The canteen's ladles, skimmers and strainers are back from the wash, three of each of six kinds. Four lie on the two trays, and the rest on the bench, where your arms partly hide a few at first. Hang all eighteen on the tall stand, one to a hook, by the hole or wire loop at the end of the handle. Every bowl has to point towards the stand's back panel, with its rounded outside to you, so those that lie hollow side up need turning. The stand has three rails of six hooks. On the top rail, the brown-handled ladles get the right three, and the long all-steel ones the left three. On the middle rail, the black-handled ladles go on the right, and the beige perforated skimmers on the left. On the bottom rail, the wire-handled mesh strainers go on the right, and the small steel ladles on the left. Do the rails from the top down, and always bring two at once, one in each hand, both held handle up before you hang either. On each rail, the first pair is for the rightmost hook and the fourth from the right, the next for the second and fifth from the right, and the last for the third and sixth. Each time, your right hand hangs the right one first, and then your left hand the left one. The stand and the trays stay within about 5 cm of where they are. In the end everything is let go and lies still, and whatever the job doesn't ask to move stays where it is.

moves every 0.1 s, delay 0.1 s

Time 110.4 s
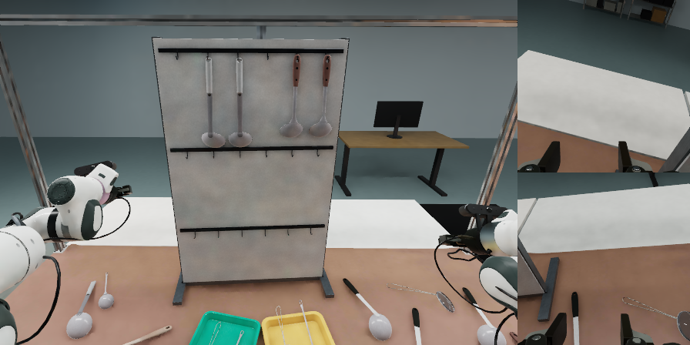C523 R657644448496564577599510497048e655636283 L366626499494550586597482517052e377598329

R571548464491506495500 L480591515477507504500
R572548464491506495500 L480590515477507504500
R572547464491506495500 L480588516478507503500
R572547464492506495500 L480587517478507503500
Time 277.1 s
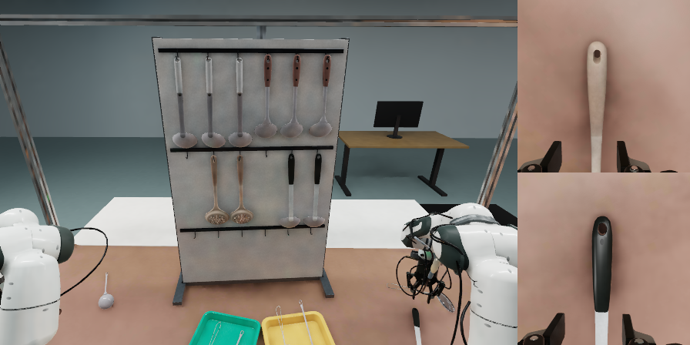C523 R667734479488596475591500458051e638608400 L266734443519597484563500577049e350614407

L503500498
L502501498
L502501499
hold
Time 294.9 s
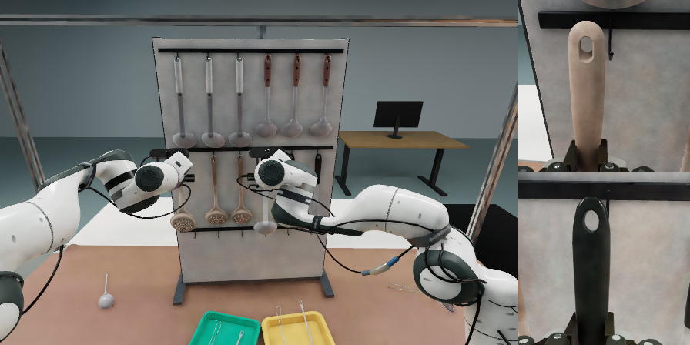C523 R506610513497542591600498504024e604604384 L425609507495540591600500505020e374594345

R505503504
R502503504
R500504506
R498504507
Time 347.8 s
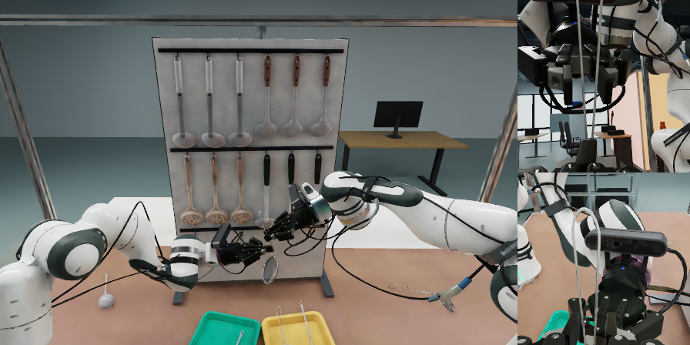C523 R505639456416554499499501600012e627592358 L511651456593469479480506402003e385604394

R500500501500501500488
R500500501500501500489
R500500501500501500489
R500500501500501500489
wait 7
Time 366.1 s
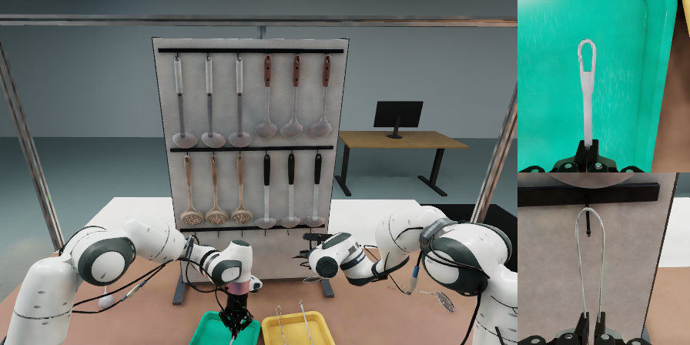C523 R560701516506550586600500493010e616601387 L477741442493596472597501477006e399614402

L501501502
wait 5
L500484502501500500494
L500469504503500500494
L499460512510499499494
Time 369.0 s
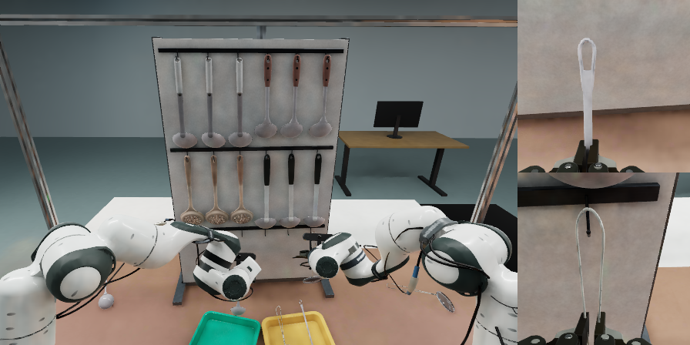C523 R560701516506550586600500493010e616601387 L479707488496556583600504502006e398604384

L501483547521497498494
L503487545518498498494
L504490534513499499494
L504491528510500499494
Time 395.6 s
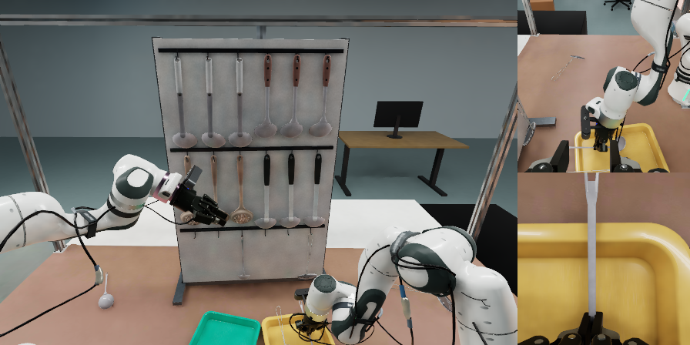C523 R550759462496596527599500514006e605609394 L473624456584554500500500400037e357594352

R501500499499500500494
R501500499500500500494
hold
hold
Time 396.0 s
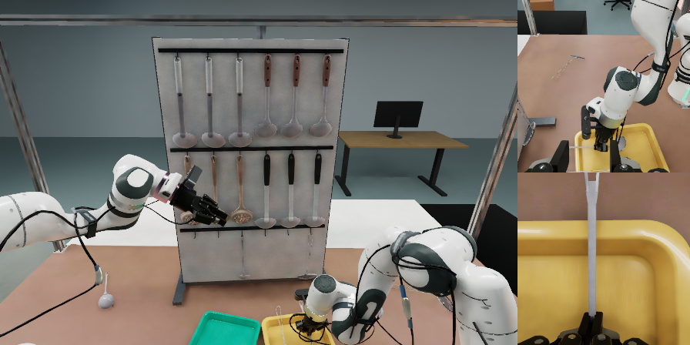C523 R551759461496596527599500514006e606608394 L473624456584554500500500400037e357594352

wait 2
R500488501
R500477501
R500466501
R501459499
R502457498
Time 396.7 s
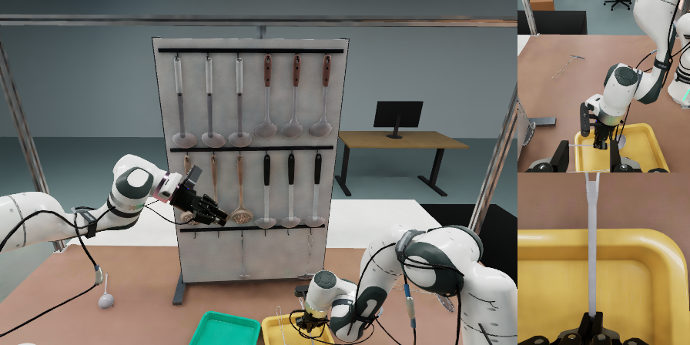C523 R550752462496596527599501514006e608606390 L473624456584554500500500400037e357594352

R502458497
R502471497
R501484498
R501495498
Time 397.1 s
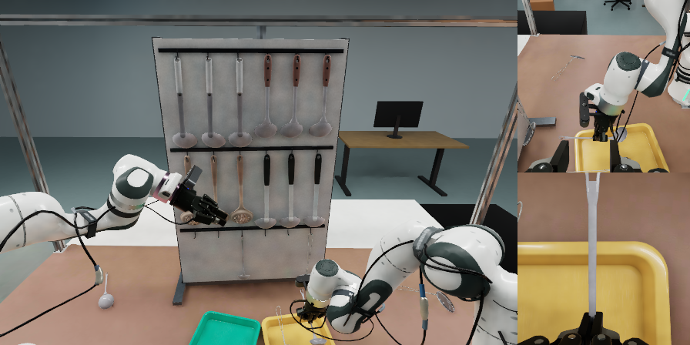C523 R551741462496596528599500514006e613601384 L473624456584554500500500400037e357594352

hold
R498502500
R497501502
R496501502
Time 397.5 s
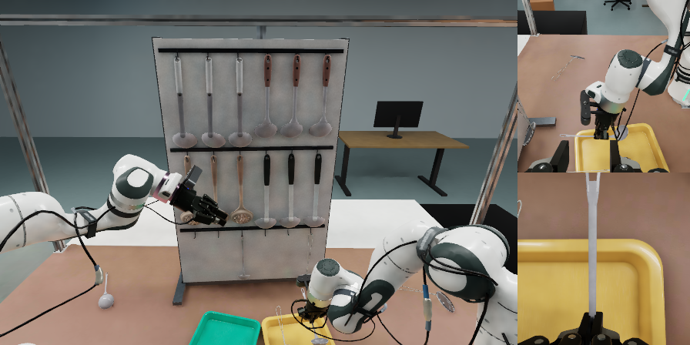C523 R552741461496596527599500514006e613600383 L473624456584554500500500400037e357594352

R497501502
R497501502
R497501503
R497501503
R498501503
R498501503
R498501502
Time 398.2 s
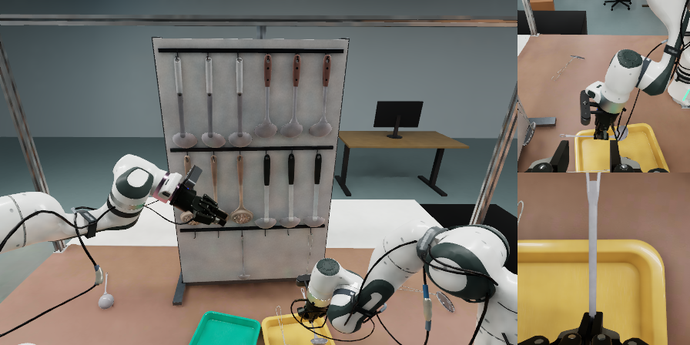C523 R551741461496596527599500514006e613600383 L473624456584554500500500400037e357594352

R498502501
R499502501
R499503500
R499502500
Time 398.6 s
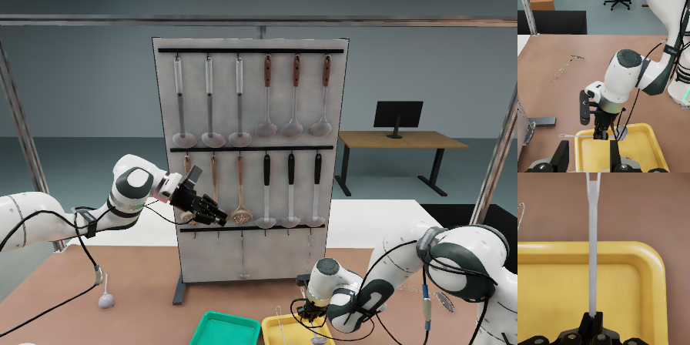C523 R551741462496596527599500514006e613600383 L473624456584554500500500400037e357594352

hold
hold
hold
hold
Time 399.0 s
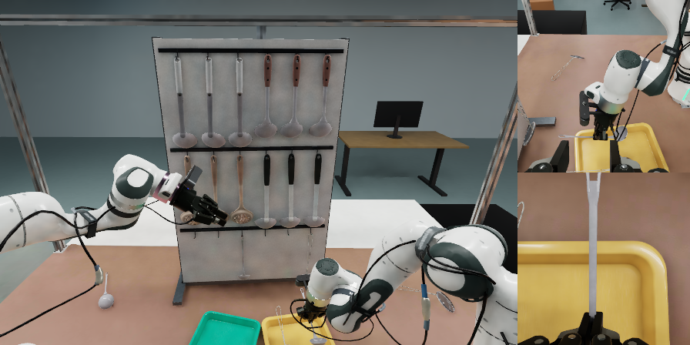C523 R551742462496596527599500514006e613600383 L473624456584554500500500400037e357594352

hold
R503485497497499499494
R505470494495497499494
R512471486489493498494
R520476479486489498494
R523486471483486499494
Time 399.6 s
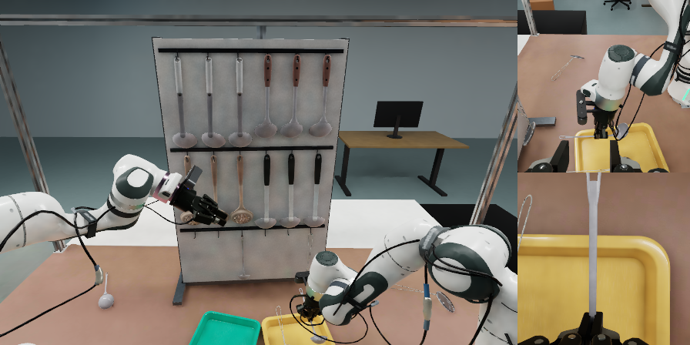C523 R551737459494599516598502520006e615599381 L473624456584554500500500400037e357594352

R521496467482484501494
R514500464482484504494
R507500464483484507494
R500496464484484511494
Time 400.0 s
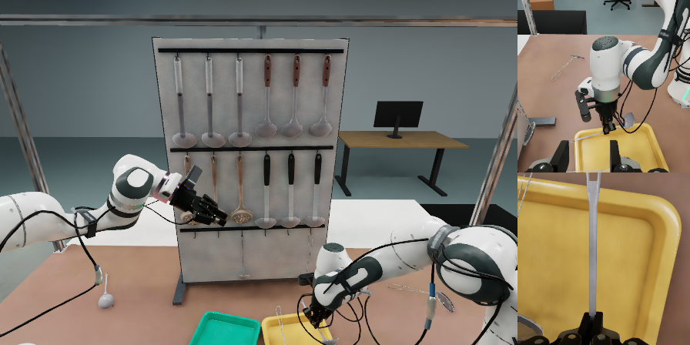C523 R554738449489599494593513535006e617598379 L473624456584554500500500400037e357594352

R495493466485485513494
R489488468487485516494
R486485471489486517494
R482482474491486519494
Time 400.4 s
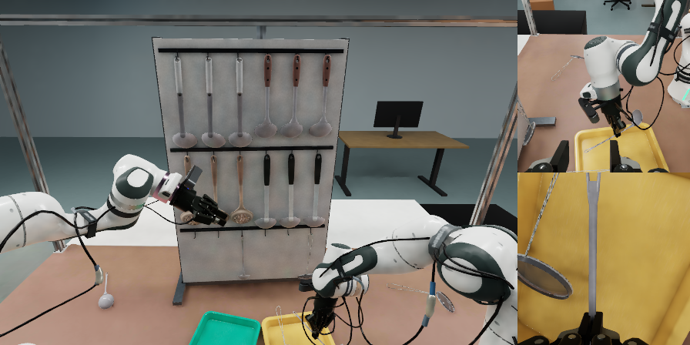C523 R550737438474594476582534545006e618598379 L473624456584554500500500400037e357594352

R480480476493487520494
R478478479495488522494
R476476481496489523494
R476474485498491523494
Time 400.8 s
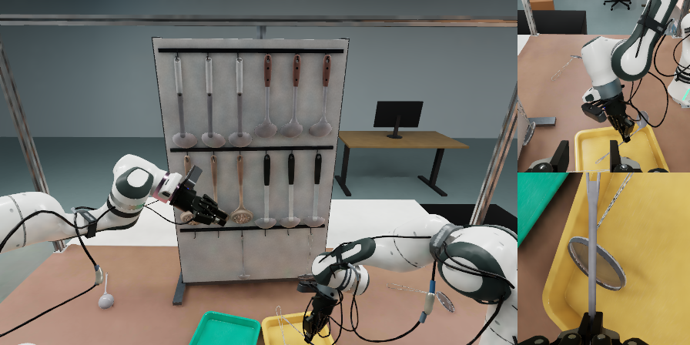C523 R541732431457583465564556553006e618598379 L473624456584554500500500400037e357594352

R475472488500492523494
R475470491502493524494
R475468493503493524494
R476467495504494524494
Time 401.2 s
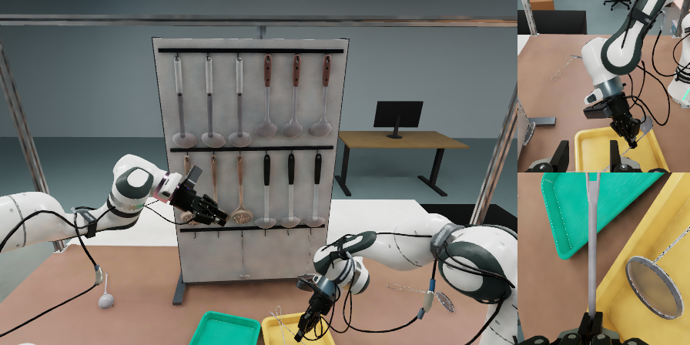C523 R530724428439569461542570558006e619598380 L473624456584554500500500400037e357594352

R477466498505495524494
R477464501507496524494
R478464502508497524494
R479463505509499523494
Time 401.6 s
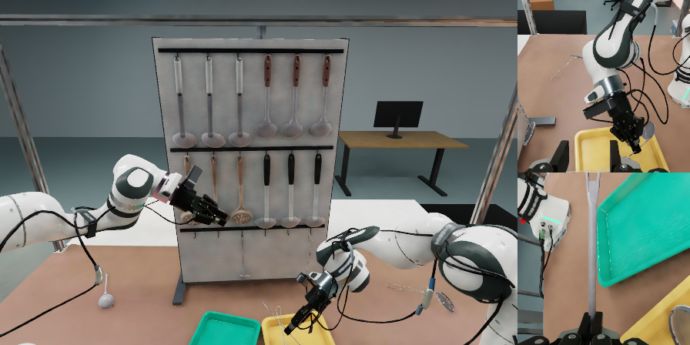C523 R521714428424553461519574564006e619598380 L473624456584554500500500400037e357594352

R481462506510500523494
R483462509511501522494
R484461510512501522494
R486460512513502522494
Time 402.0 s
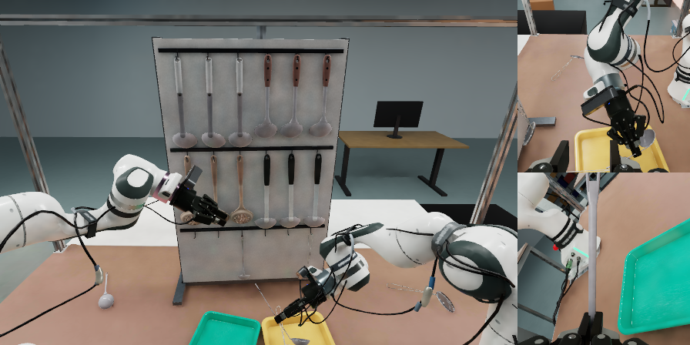C523 R513702431413535466500569572006e619598380 L473624456584554500500500400037e357594352

R487459513514503521494
R489460514514505520494
R490460514514505520494
R493460515515506519494
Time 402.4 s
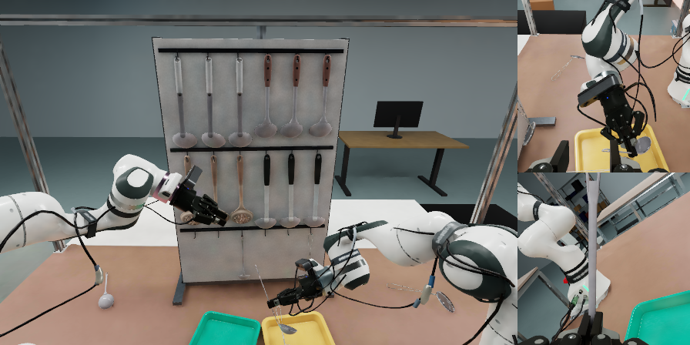C523 R506690437405517474488555582006e620598380 L473624456584554500500500400037e357594352

R495459516516507519494
R497459518516508518494
R499459518516509517494
R500460518516509516494
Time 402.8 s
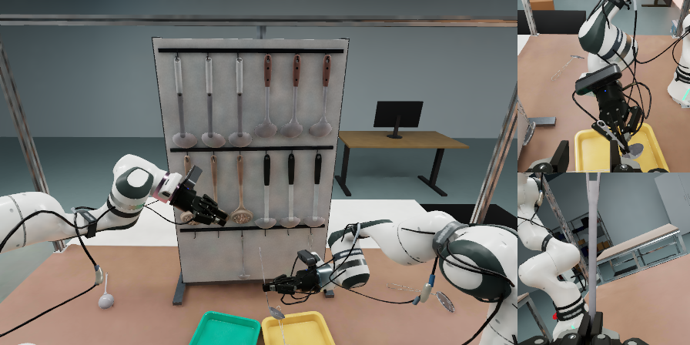C523 R503677443401500483484537592006e620598380 L473624456584554500500500400037e357594352

R501460518517510516494
R500459519517511515494
R499458519517511515494
R490457518516511515494
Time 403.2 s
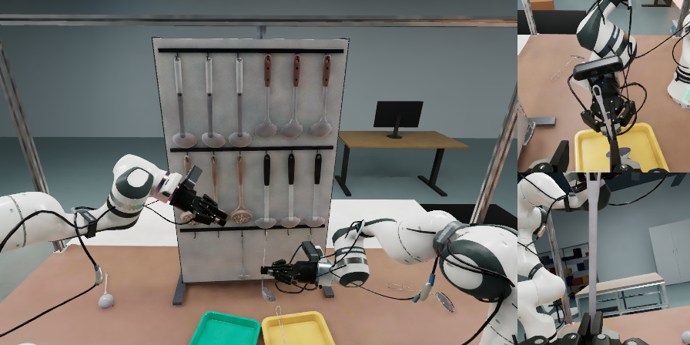C523 R501665451402483494491517598006e620598380 L473624456584554500500500400037e357594352

R482455517516510514494
R477466510511507510494
R476479504506503505494
R478491502502501502494
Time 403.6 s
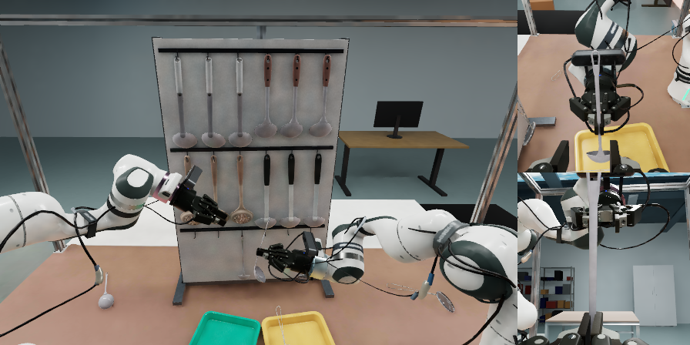C523 R497651455405470499499501600006e619598380 L473624456584554500500500400037e357594352

R482499503501501500494
R484504504
R486506504
R486506503499501499494
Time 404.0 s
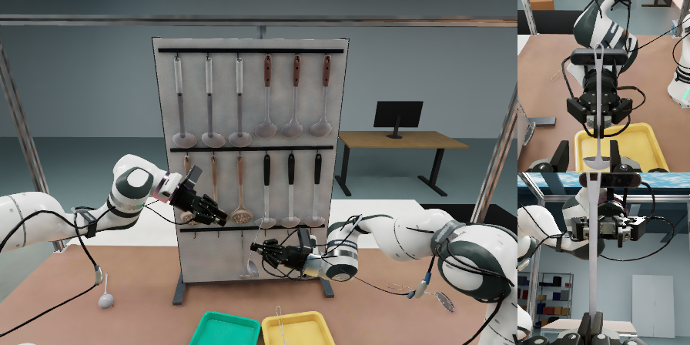C523 R493648455405468499499499600006e618598381 L473624456584554500500500400037e357594352

R487505503
R486505503
R488507503
R491508502
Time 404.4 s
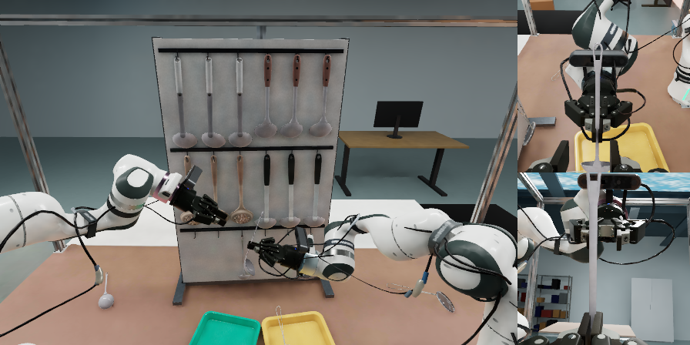C523 R490646456406467499499498600006e618599382 L473624456584554500500500400037e357594352

R493509502499501497494
R495510502499501497494
R495510501499501497494
R495510501498500497494
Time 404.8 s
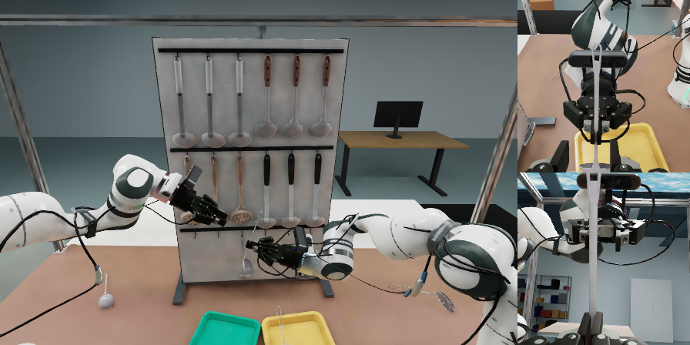C523 R490647456406467499500498600006e617599382 L473624456584554500500500400037e357594352

R496508501
R497505501
R499502501
hold
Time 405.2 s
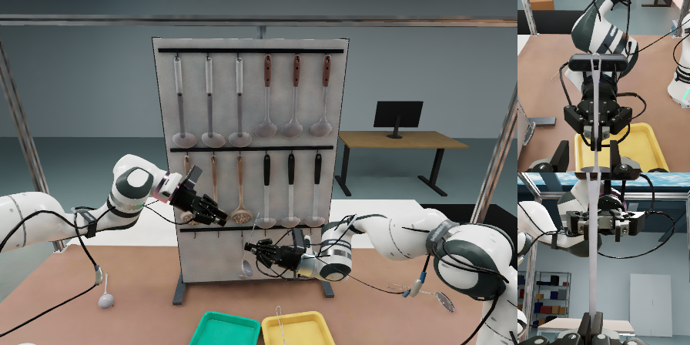C523 R488649456405469500500499600006e617600383 L473624456584554500500500400037e357594352

hold
hold
hold
hold
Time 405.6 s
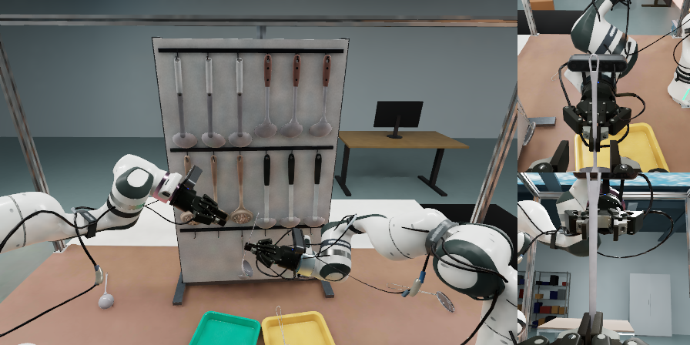C523 R488649457405469500500499600006e617600383 L473624456584554500500500400037e357594352

hold
hold
L512509500
L524518501
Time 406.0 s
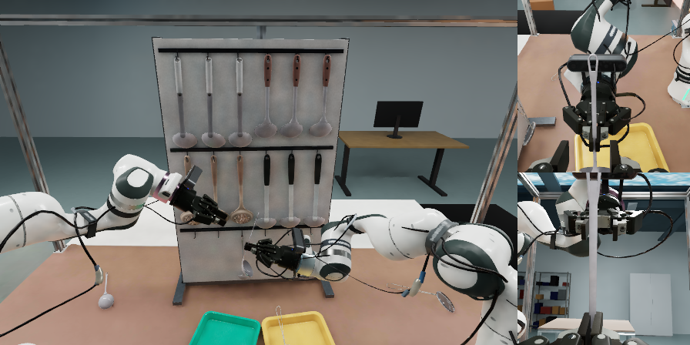C523 R488649457405469500500500600006e617600383 L473624456584554500500500400037e358594352

L526520502
L535526505500499498500
L540528508500498497500
L538525509500498497500
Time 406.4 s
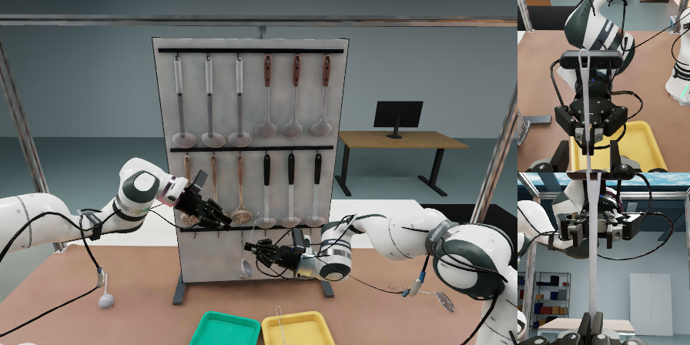C523 R488649457405469500500500600006e617600383 L479629455583555499499499400037e360593354

L536523509500499497500
L532519509501499497500
L528515510501499497500
L523510510501498497500
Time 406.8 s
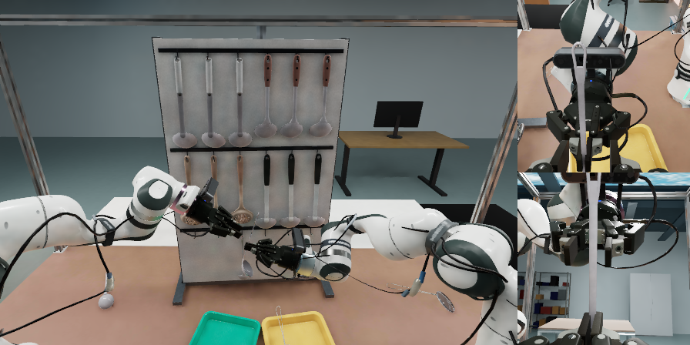C523 R488649457405469500500500600006e617600383 L486636454583556498499499400037e363593357

L521508509501498497500
L521506509501498497500
L521506509501499497500
L521506509501499497500
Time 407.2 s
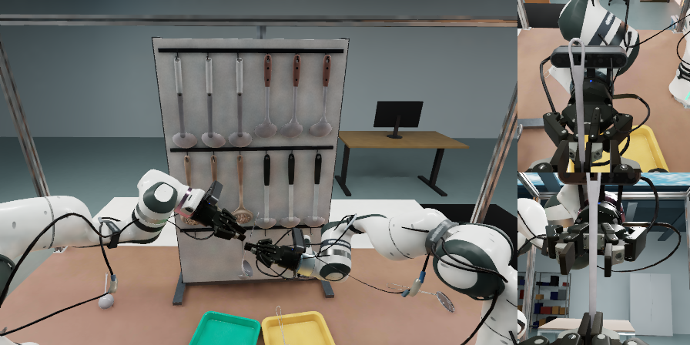C523 R488649457405469500500500600006e617600383 L489638454583556498499499400037e365593358

L521507510501499497500
L522507511501498497500
L521507510501498497500
L518505510501498497500
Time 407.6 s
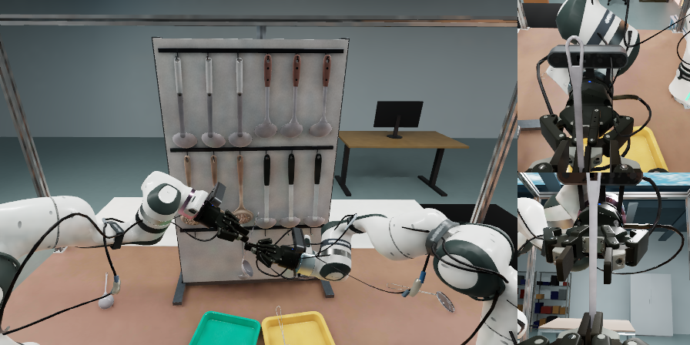C523 R488648456405469500500500600006e617600383 L491639454583556498499499400037e366593359

L515504510501498497500
L513502510501498497500
L512502509501498497500
L512502509501499497500
L512502509501499497500
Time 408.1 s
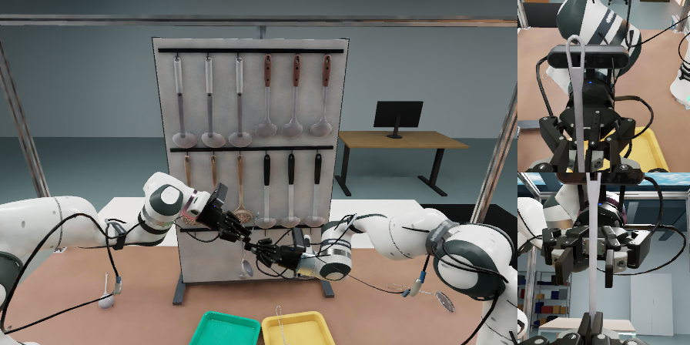C523 R488648456405469499500500600006e617600383 L492639455583555499499499400037e367593360

L511503508
L508502506
L505501504
L501499502
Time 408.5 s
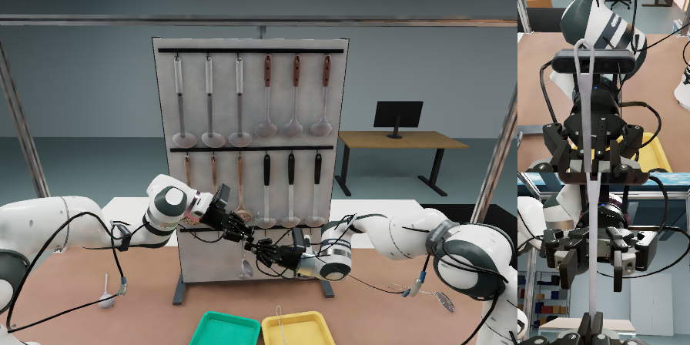C523 R488648456405469499500500600006e617600383 L496641457584554500500499400037e369593361

L498498500
L497498499
L497499498
L497499498
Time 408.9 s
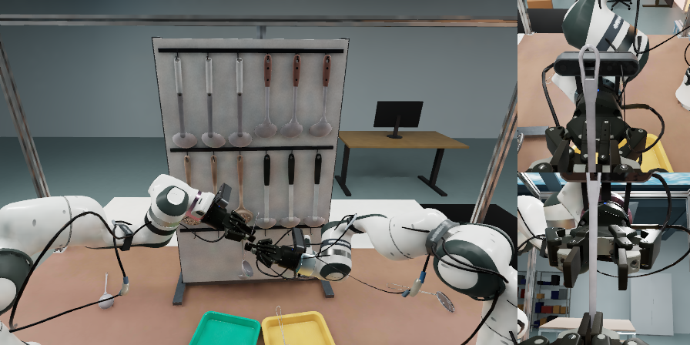C523 R488649456405469500500500600006e617600383 L496640458584554500500500400037e370593362

L497499498
L498499497
L498499497
L498499496
L498499497
L498499497
L498499497
L498499497
L498500497
L498501497
L498502497
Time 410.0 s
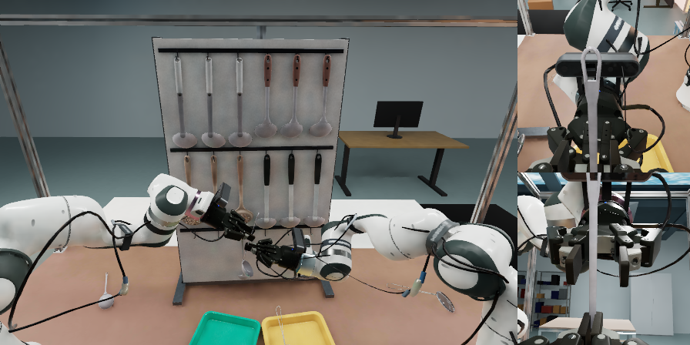C523 R488649456405469499500500600006e617600383 L496640457585553500500500400037e369593362

L499502498
L499501498500500500462
L500500499500500500462
L500500500500500500463
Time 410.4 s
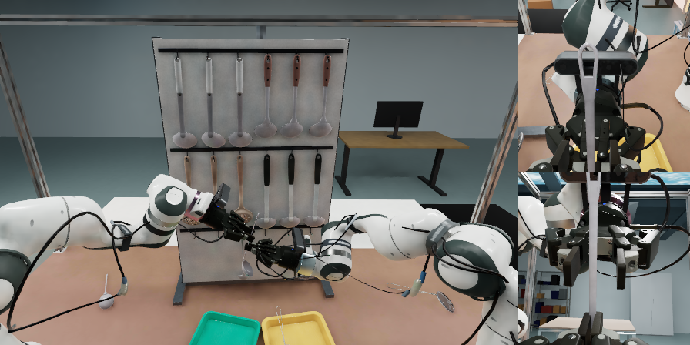C523 R488649456405469499500500600006e617600383 L495640457584554500500499400021e369593361

L500500500500500500479
L500500501500500500494
L500500501500500500494
L500500501500500500494
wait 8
R500500500500501500531
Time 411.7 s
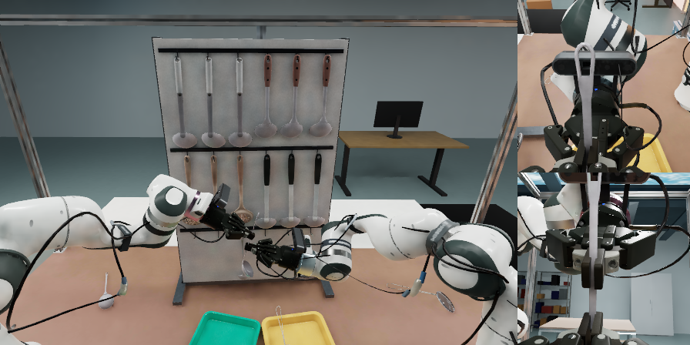C523 R488649456405469499499500600006e617599383 L495640456584554500500499400006e369593361

R500500500500501500531
R500500500500501500531
R500500501500501500520
R500501501500501500508
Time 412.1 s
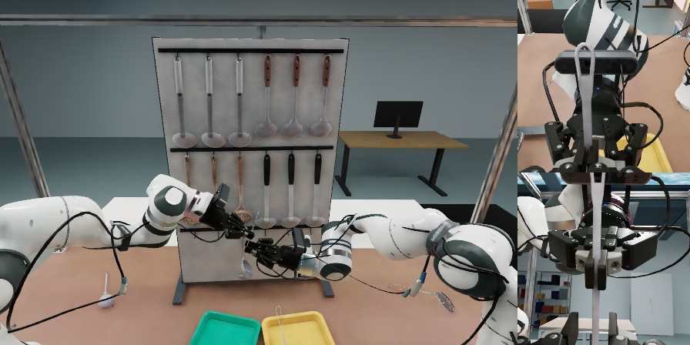C523 R488649456405469499499500600037e617599383 L495640457584553500500499400006e369593361

hold
hold
hold
hold
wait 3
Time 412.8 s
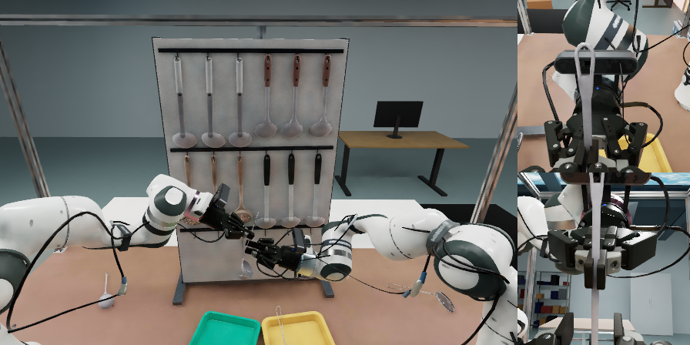C523 R489649456405469500500500600037e617599382 L495640457584554500500499400006e369593361

R514505501
R528510501
R527509500
R535510498
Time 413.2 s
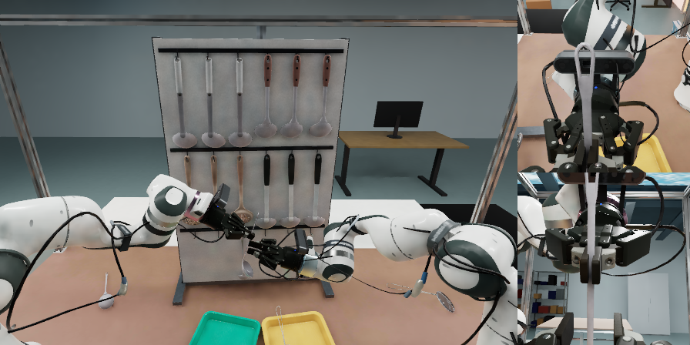C523 R493651458405469502502500600037e618599382 L495640456584554499500499400006e369593361

R538511496500498499500
R530508494500498498500
R530507494496500494505 L494513503497495506494
R530506494492502489505 L488527505493491511494
